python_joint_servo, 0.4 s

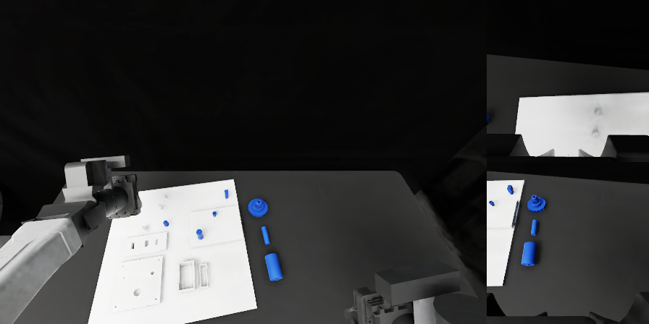R joints 12 57 53 -43 2 2, 254 -201 165, 68 11 -72, 15 -99 -1, 49. L joints 7 115 89 -19 1 0, 516 306 84, 70 6 -71, 10 -99 1, 30. Camera 217 17 621, 65 -3 -76, -2 -100 2
right.servo_j([0.201, 0.987, 0.932, -0.755, 0.031, 0.042])
right.gripper.move(0.049)
left.servo_j([0.114, 2.015, 1.556, -0.334, 0.019, -0.001])
left.gripper.move(0.030)

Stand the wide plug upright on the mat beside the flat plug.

left.servo_j([-0.029, 1.988, 1.518, -0.295, -0.111, -0.114])
